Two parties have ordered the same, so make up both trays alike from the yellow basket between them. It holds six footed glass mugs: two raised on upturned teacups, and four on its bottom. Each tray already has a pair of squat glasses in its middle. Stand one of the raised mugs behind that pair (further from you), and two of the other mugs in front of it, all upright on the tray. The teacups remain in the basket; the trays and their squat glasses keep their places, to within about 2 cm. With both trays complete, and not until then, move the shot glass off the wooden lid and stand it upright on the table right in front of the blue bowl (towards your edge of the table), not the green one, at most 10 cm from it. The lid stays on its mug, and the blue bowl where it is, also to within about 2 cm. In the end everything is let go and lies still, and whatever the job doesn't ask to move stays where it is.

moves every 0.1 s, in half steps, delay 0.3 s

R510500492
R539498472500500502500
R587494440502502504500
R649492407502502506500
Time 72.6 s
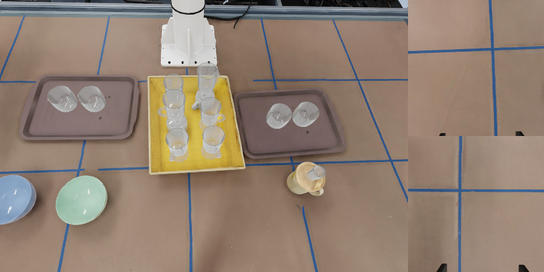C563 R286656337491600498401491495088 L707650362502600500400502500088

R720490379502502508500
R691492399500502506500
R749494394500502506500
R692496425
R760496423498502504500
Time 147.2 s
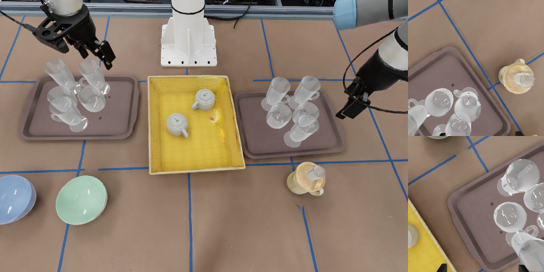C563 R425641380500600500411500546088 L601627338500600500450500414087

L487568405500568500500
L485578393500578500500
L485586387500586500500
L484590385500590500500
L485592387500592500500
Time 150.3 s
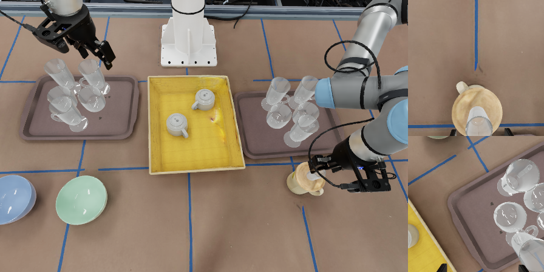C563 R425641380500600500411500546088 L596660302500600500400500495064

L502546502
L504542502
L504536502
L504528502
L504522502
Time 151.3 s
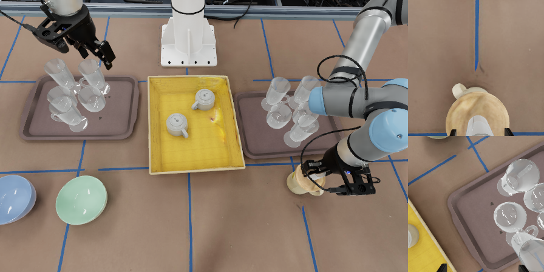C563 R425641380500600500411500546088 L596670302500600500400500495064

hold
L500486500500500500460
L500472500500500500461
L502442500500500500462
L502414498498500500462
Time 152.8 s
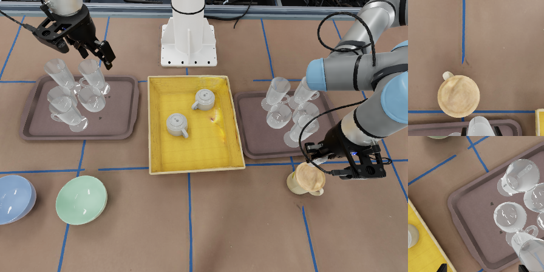C563 R425641380500600500411500546088 L583645308500600500400500495038

L490492504
L494496502
hold
hold
hold
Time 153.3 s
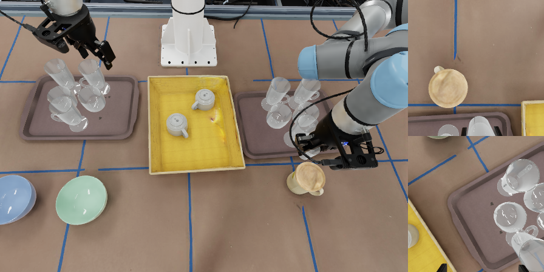C563 R425641380500600500411500546088 L578641310500600500400500495038

L504502498
L504502498
L504502498
L504502498
L504502500
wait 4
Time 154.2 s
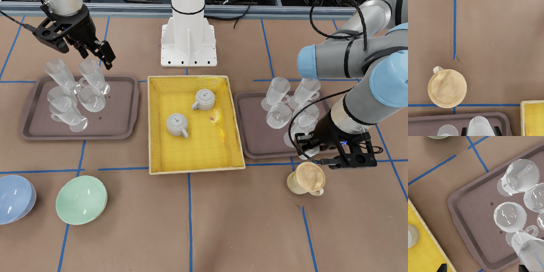C563 R425641380500600500411500546088 L578641310500600500400500495038

hold
L474518503
L403570519502500498490
L303638549502502496490
L312628547
L238672585
L294632572
L242660612
L301620590
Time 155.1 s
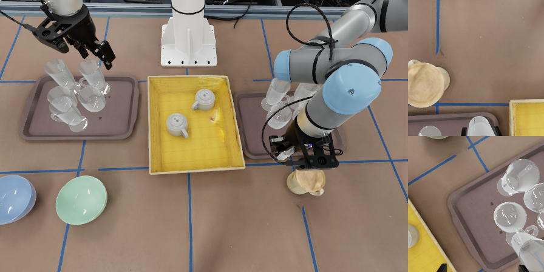C563 R425641380500600500411500546088 L559655314502600501400502495038

L276630617498500504490
L333594592
L350580589
L397552563
L432534541
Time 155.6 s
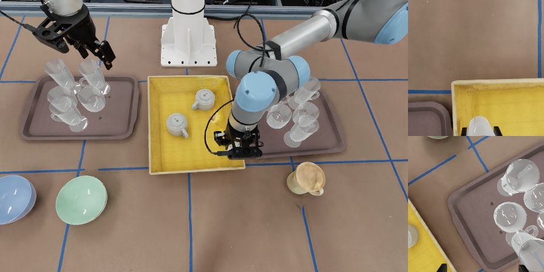C563 R425641380500600500411500546088 L527676329501600501400501495038

L459518524
L477510513
L486504507
L490502506
L494500504
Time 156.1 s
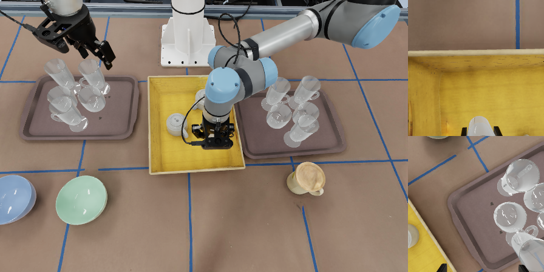C563 R425641380500600500411500546088 L515682336500600500400500495038

L496500502
hold
hold
hold
hold
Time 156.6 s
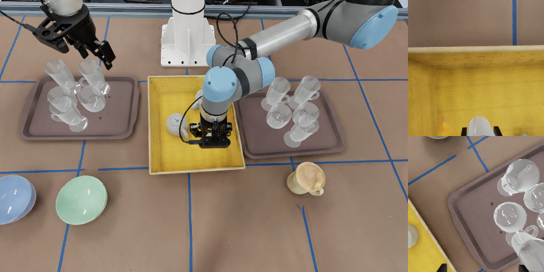C563 R425641380500600500411500546088 L514682336500600500400500495038

hold
L502510500
L502520500
L502530500
L502538500
L502542500
L502544500
L502542500
L502538502
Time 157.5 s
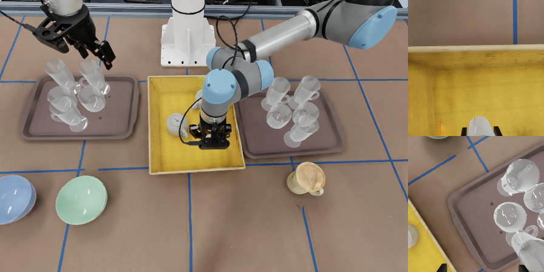C563 R425641380500600500411500546088 L514686336500600500400500495038

L500530502
L500522502
L500516502500498500526
L500510500500498500526
L500506500500500500526
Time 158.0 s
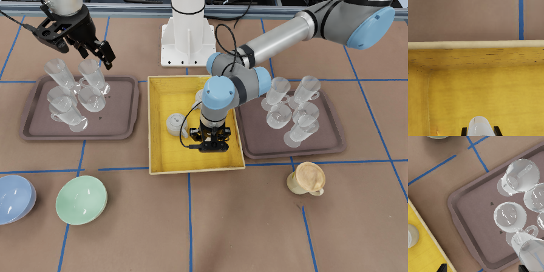C563 R425641380500600500411500546088 L514691336500600500400500495038

L500504500500500500526
L500484502500500500525
L500468502500500500510
L500432502
L502402500
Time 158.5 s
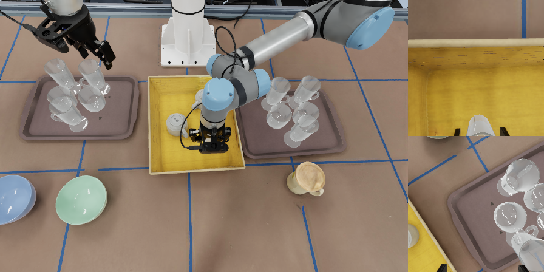C563 R425641380500600500411500546088 L514692336500600500400500495064

L530378499500500500524
L556364501500500500524
L590368502500500500524
L618376506500500500524
L636384507500500500513
